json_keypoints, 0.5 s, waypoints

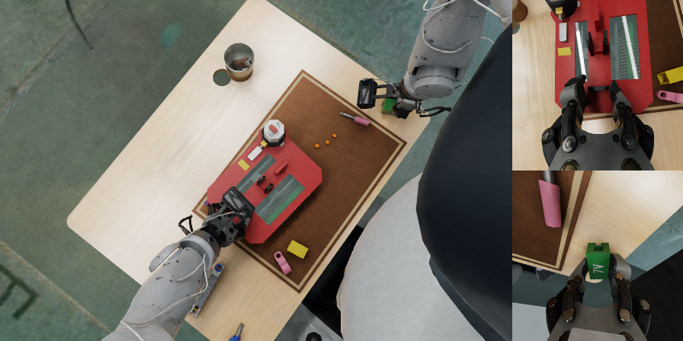R 151 -403 19, 3 2 -100, 48 -88 0, 37. L 307 53 79, -2 -75 -66, -99 13 -11, 39. Camera 224 105 1109, 10 -14 -98, -80 -60 0
{"right": {"points": [147.0, -405.5, 138.9, 136.9, -378.4, 19.0, 164.4, -428.2, 19.0]}, "left": {"points": [309.7, 142.6, 159.2, 277.8, 56.8, 76.2, 335.8, 49.2, 82.7]}}

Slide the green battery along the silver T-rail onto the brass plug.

{"right": {"points": [150.3, -402.8, 165.9, 149.5, -391.7, 46.0, 158.7, -409.5, 45.9]}, "left": {"points": [309.9, 142.5, 159.1, 297.2, 54.2, 78.2, 316.9, 51.6, 80.4]}}
